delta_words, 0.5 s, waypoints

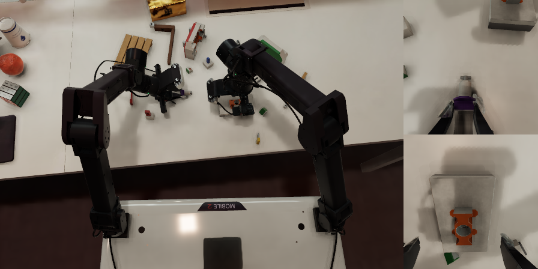R 114 845 410, 2 100 -1, -7 1 100, 83. L -82 883 453, 72 69 13, 17 1 -99, 21. Camera 902, 0 95 33, 100 1 0

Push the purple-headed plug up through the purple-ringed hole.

R left 4 away 2 tipleft 1 open 1 L tipaway 0 close 21
